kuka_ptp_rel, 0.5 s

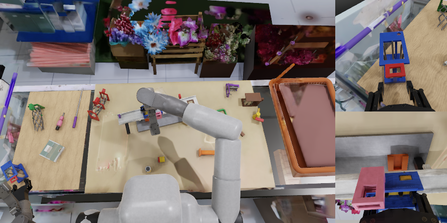R joints 111 6 -114 -70 -4 -39 58, 502 40 99, 24 8 -97, -24 97 2, 51. L joints 40 8 -75 -123 -32 50 -22, 173 645 48, 69 52 -50, 60 -80 -1, 44. Camera 41 -40 1125, 40 -1 -92, -3 -100 -1

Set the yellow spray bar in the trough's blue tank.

R: PTP_REL {A1 0.47, A2 0.75, A3 0.01, A4 -1.95, A5 0.24, A6 1.08, A7 0.23}
R: GRIP(10.1)
L: GRIP(44.6)
